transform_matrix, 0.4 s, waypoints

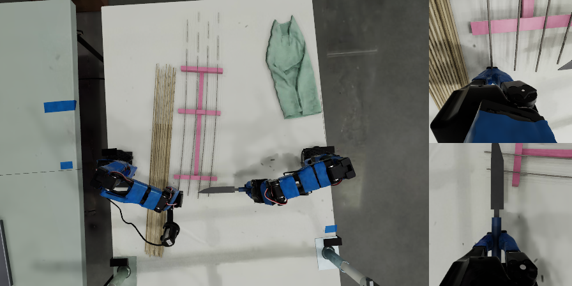R -72 -93 73, -10 31 -95, 100 2 -10, 15. L -103 128 27, -7 -16 -98, -13 -98 17, 3. Camera 27 24 809, 6 -1 -100, -2 -100 1
right matrix: 0.012 0.995 -0.098 -0.072 0.952 0.019 0.305 -0.093 0.306 -0.097 -0.947 0.073; gripper: 0.015
left matrix: 0.988 -0.133 -0.073 -0.103 -0.143 -0.977 -0.159 0.128 -0.050 0.168 -0.985 0.027; gripper: 0.003

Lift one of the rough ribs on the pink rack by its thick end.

right matrix: 0.233 0.970 -0.072 -0.049 0.920 -0.195 0.341 -0.074 0.317 -0.145 -0.937 0.095; gripper: 0.000
left matrix: 0.978 -0.199 -0.069 -0.091 -0.208 -0.963 -0.172 0.113 -0.033 0.183 -0.983 0.052; gripper: 0.000
